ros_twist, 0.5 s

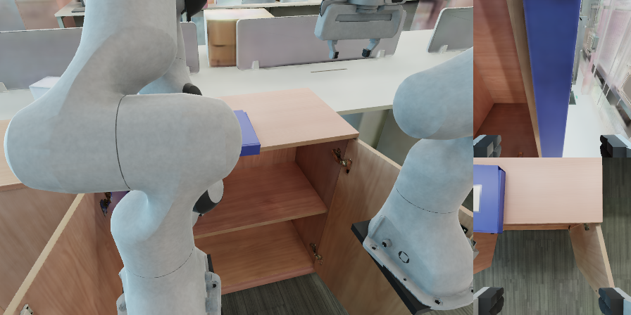R 332 -249 724, 0 3 -100, -1 -100 -3, 78. L 351 95 428, 81 -59 -1, 1 0 100, 78. Camera -304 201 941, 78 -20 -59, -24 -97 0

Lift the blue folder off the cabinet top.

right_twist: {linear: {x: 0.000, y: 0.000, z: 0.000}, angular: {x: 0.00, y: 0.00, z: 0.00}}
right_gripper: {position: 0.078}
left_twist: {linear: {x: 0.000, y: -0.001, z: 0.001}, angular: {x: 0.00, y: -0.01, z: 0.00}}
left_gripper: {position: 0.078}
